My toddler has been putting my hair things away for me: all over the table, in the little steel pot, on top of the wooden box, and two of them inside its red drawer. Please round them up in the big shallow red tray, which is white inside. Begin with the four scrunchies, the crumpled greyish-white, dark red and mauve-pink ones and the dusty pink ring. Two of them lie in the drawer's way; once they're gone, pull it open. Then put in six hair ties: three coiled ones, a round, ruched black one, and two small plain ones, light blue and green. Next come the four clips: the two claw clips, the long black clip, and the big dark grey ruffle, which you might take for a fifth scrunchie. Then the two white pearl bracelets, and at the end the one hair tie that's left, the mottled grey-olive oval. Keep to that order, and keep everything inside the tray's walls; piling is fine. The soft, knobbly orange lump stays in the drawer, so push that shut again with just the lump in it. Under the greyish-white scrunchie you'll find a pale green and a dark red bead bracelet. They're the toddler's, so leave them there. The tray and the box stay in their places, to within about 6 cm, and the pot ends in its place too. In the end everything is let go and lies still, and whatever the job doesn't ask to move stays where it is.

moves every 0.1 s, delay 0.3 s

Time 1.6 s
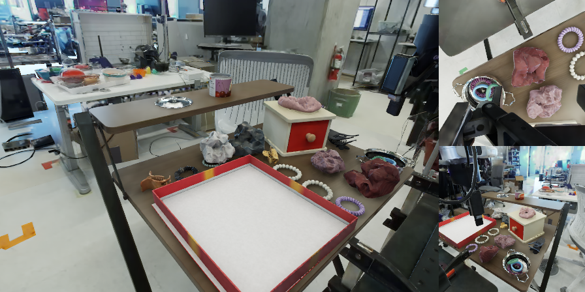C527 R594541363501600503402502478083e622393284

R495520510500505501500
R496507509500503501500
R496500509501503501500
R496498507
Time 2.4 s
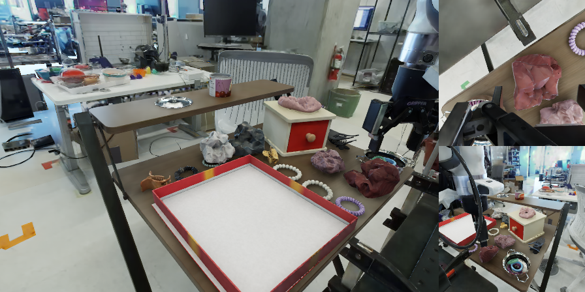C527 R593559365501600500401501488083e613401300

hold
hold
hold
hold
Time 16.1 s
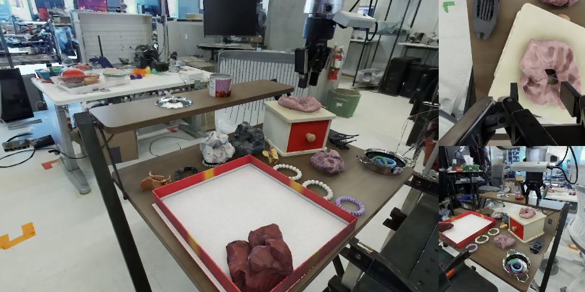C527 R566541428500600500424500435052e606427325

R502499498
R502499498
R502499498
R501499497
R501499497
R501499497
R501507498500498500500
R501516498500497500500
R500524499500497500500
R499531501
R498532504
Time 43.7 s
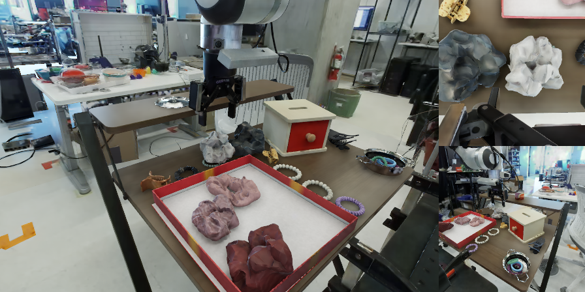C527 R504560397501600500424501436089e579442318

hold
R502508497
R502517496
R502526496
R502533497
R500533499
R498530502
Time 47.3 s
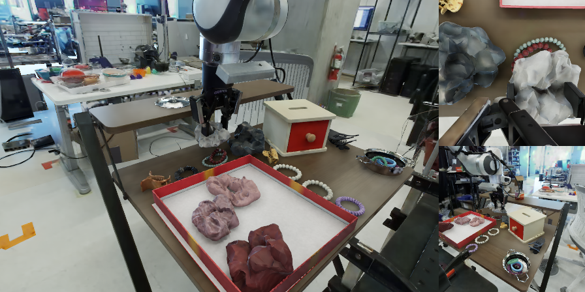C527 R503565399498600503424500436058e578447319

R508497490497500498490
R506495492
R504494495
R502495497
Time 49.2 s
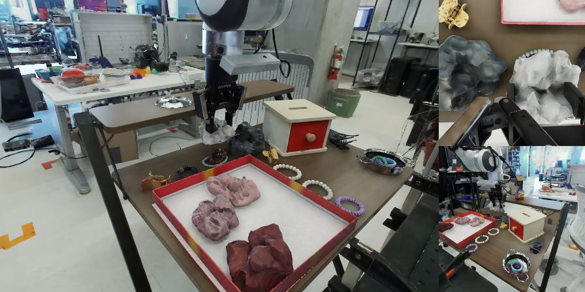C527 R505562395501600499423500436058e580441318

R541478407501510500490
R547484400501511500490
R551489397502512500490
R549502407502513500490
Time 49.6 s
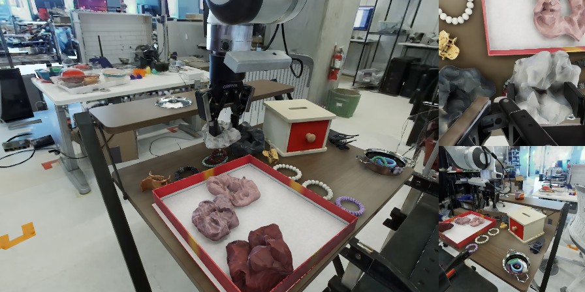C527 R509559381500600498420499440058e582430312

R545513419502513500490
R535523444503512500490
R525530466503512500490
R514529485503509501490
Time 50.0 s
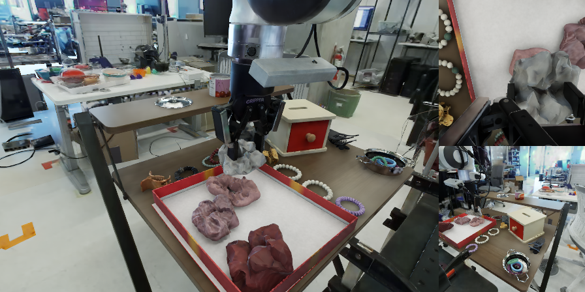C527 R519559353501600498415500447058e586415301

R506527496503507501490
R501525502502505501490
R499524504502504501490
R497517504502503501490
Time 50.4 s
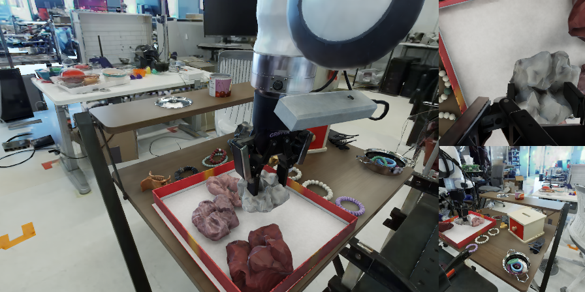C527 R527567341501600498411500454057e586413298

R495511505502503501490
R494506506502503501490
R494503506502503501490
R494502506502503501517
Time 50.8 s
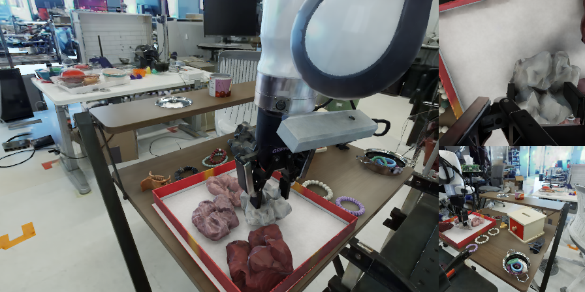C527 R528573340501600498411500455057e584416299

R495502505502503501517
R496503504502502501517
R497503502502502500512
R498503501
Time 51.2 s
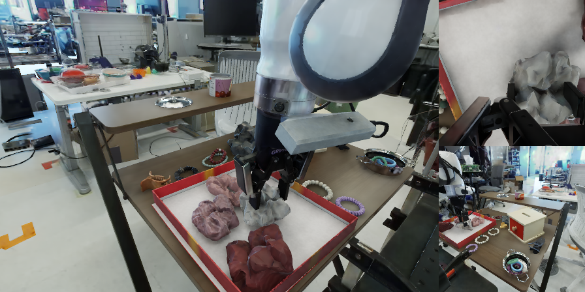C527 R528573341501600498410500456060e583417300

hold
hold
hold
hold
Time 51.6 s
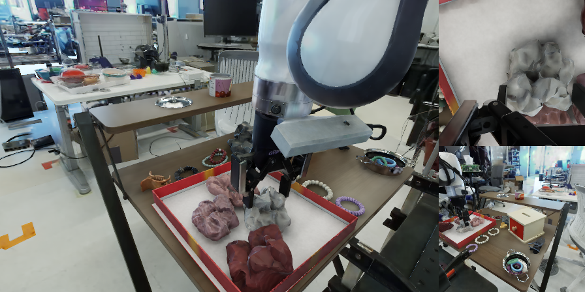C527 R527574342501600500409501458074e582417299

hold
hold
hold
hold
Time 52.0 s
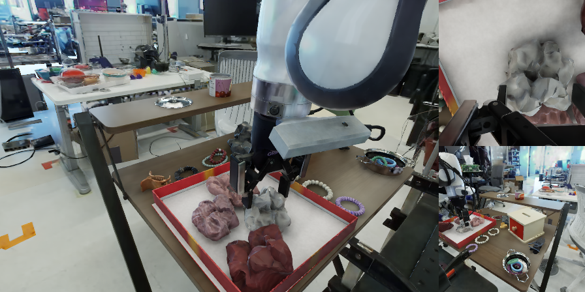C527 R526574342501600500409501458074e582417299

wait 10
R500486499
R500473499
R502459501501500501500
R506449501503501501500
R522448515506502501490
R537451528509504502490
R553463545510504501487
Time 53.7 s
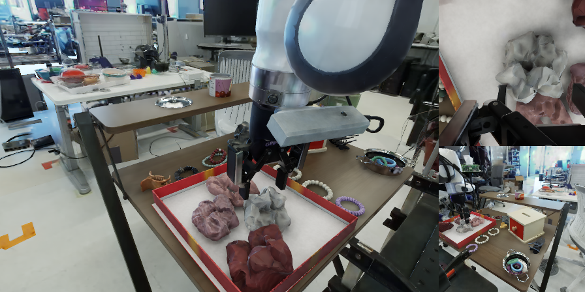C527 R525569343499600502409500458074e584415298

R561473556511504502495
R564483563510504503490
R565490566510502503494
R564494568510501504490
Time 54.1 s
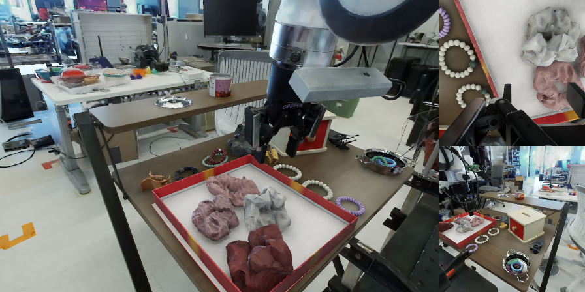C527 R533556354497599510408501462062e591407294

R562495569511501504494
R556498565510501504491
R550501560510500503500
R535510549508499502495
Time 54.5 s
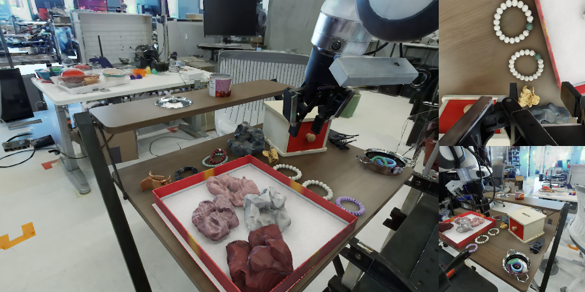C527 R551552375494598521405501467051e598406299

R522517541506499502500
R507517527504498501500
R499514517502497501500
R495510510501497501500
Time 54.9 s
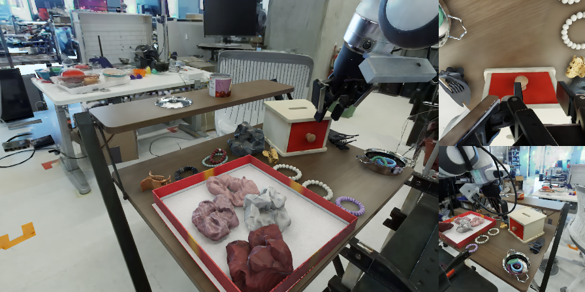C527 R568551392492595530404501471043e604407305

R494505507501497500500
R496503506
R498502506
R498503504
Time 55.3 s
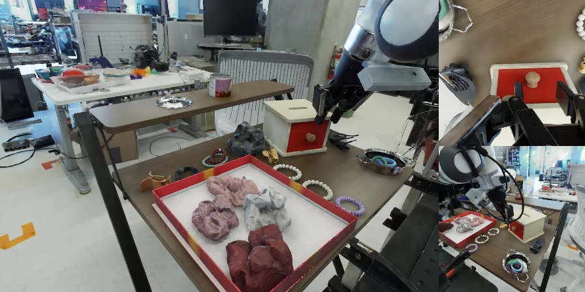C527 R570555396491594532404500471043e605411310

R499503503
R500502502
hold
hold
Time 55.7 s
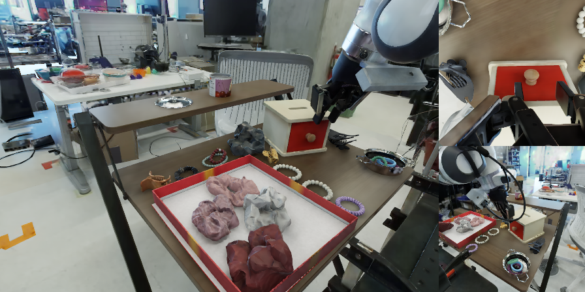C527 R569555398490594532405501469043e604411310

hold
hold
hold
hold
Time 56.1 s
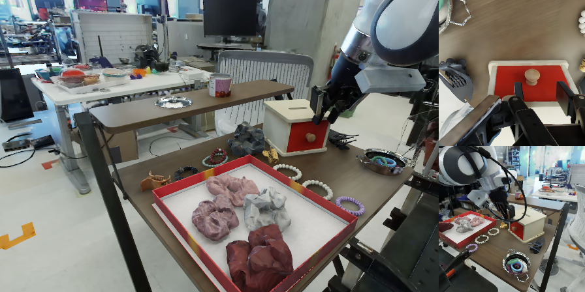C527 R569555398490594532405501469043e604412311

hold
R499507502
R497515505
R496521507
R496526509
R496526510
R496526511
R496524511
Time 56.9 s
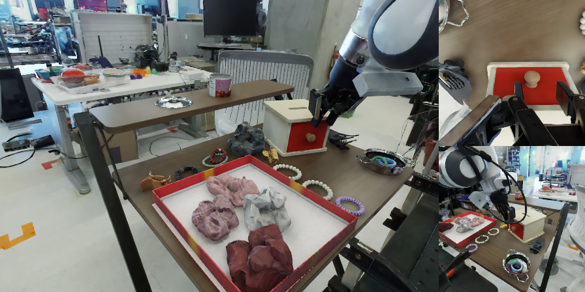C527 R569558399490594532405501469043e603414313

R496523511
R496521510
R496520510
R497514507
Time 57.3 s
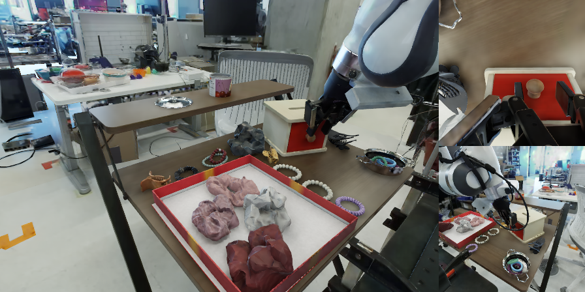C527 R568565401490594532405501468043e601419317

R498509506
R498504504
R499502503
R499501502
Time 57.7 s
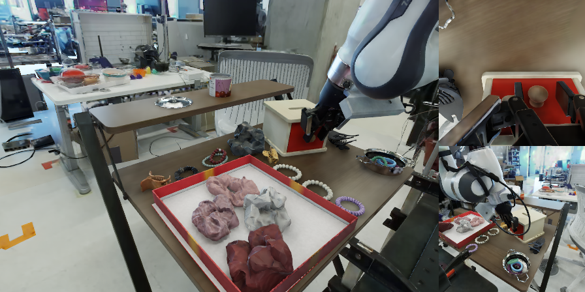C527 R567570403490594532405501468043e600423320

hold
R499501501500501501460
R499501500500501501460
R500501500500501501460
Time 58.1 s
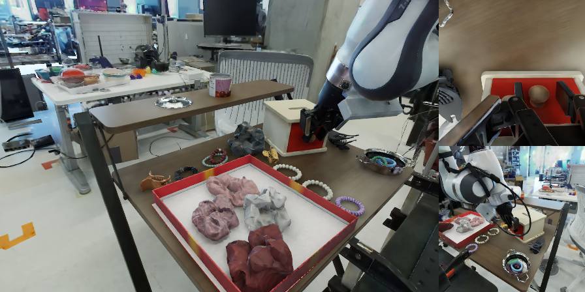C527 R567570403490594532405501468043e600424320

R500501500500501500471
R500501500500501500477
R500501500500501500477
R500501500500501500477
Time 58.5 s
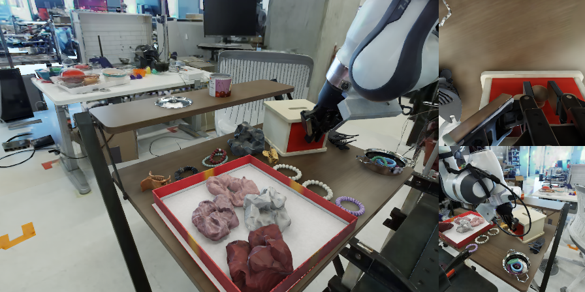C527 R567570403490594532405501468023e600424321

hold
hold
hold
hold
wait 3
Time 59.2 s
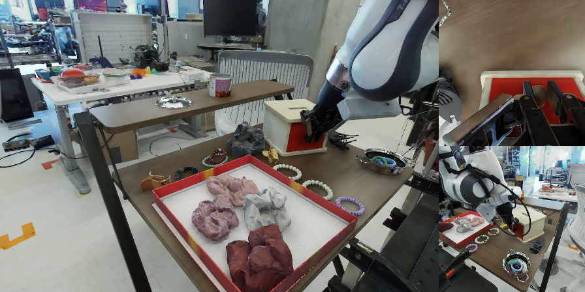C527 R567570404490594533405500469023e600424321

hold
R501501496
R502501493
R504501488
R506501484
R508501478
R509501472
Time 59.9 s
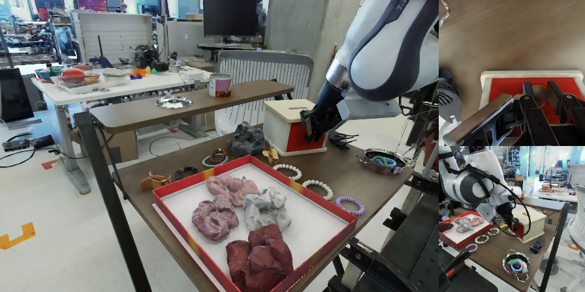C527 R567570404490594533405500470023e600424321

R512501466
R513500461497499499490
R514500457497499499490
R515500456497500499490
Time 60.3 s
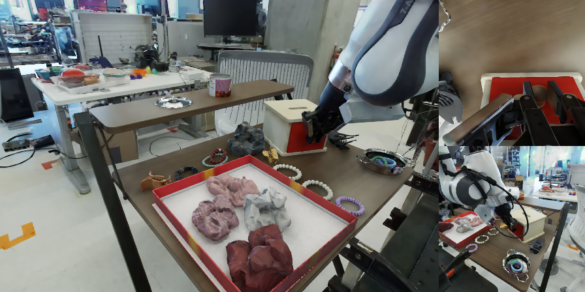C527 R567570402489593535405500469023e599424320

R515500456497500498490
R515500457497500498490
R514500460496500498490
R513500463496500499490
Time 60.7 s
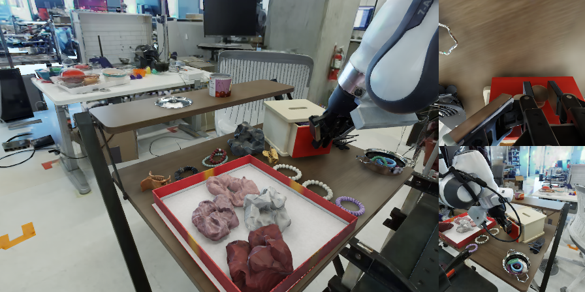C527 R569570395489593535405500469023e599422318

R512499467497500499490
R511498470
R510498472
R510497474
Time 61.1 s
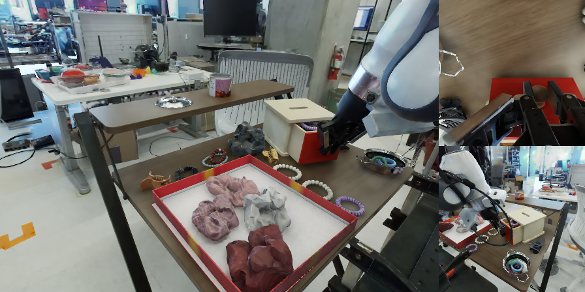C527 R572571388489593534405500469023e598420316

R509496477
R508495479
R507495483
R506494485
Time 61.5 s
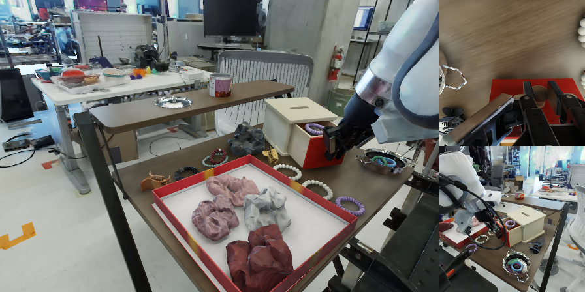C527 R573572383489593534405501469023e597419315

R506494488
R505494489
R505494489
R505494489
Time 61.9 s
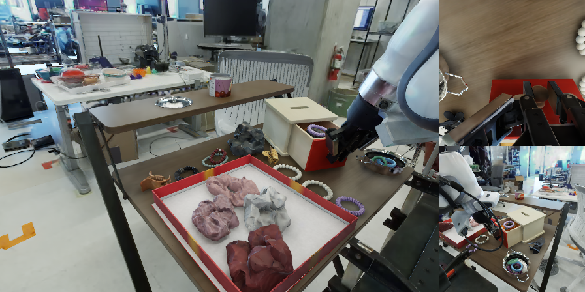C527 R574572381490594534405501469023e597419315

R505494490
R504494494
R502495498
R501496501
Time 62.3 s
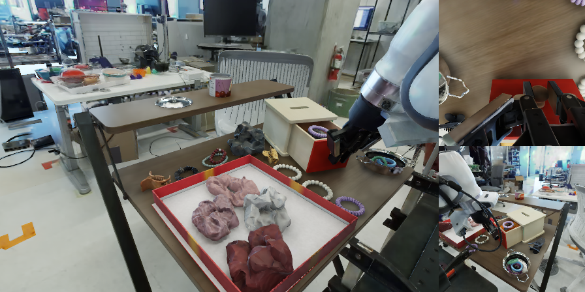C527 R574572379490594533405501469023e597418314

R499498501
hold
hold
hold
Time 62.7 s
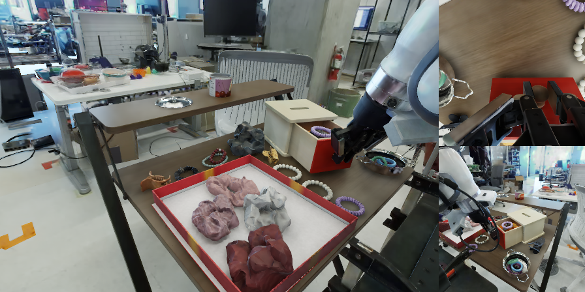C527 R575570378490594533405501469023e598417313

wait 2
R498500501
R498500501
R498500501
R498500501
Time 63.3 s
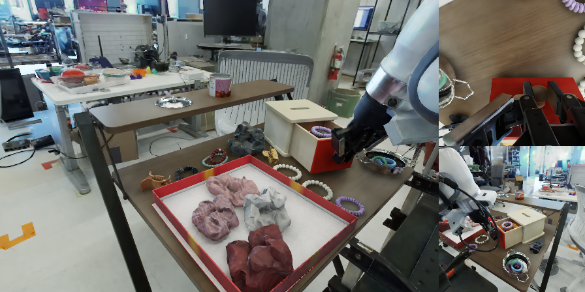C527 R576570378490594533405501470023e598417313

R498500501500499500517
R498500501500499500517
R498500501500499500517
R499500501500500500510
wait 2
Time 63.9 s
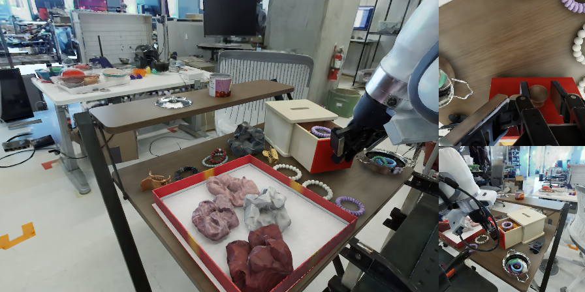C527 R575570378490594532405501469035e598416313

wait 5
R501491497
R503480494
R504470489
R506463483499500500500
R507475467492496496500
R507490454485492493500
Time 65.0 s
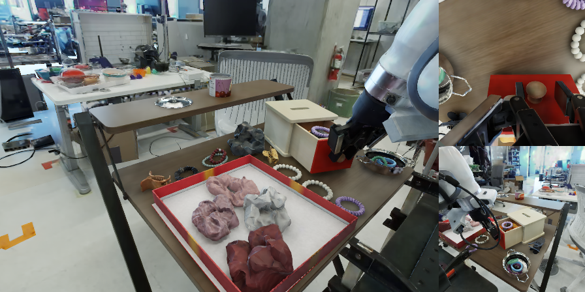C527 R575568378490594532405500469040e599415311

R506503444481489491493
R504511441480487491493
R505513450481487493492
R506512460483487494500
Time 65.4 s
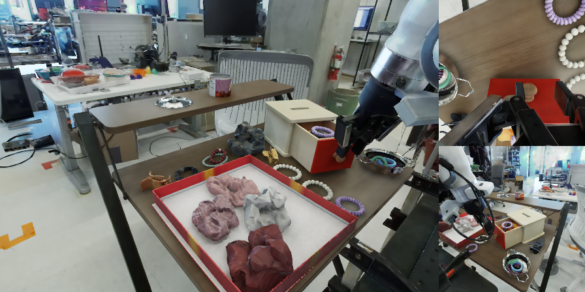C527 R575564370493597523406501467039e603408305

R506507477489490497500
R505502491494493499500
R503500499498495500500
R502499501499496501500
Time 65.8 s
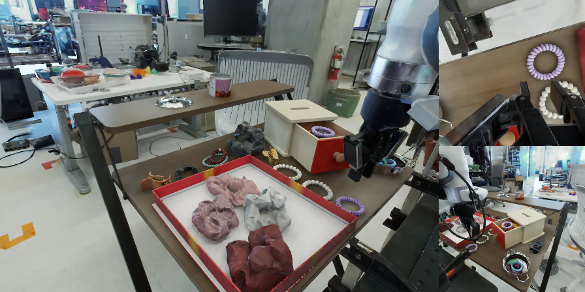C527 R575568355500600503410501457030e605406304

R501499501499497501500
R501499501500497501500
R501499502
R501499502
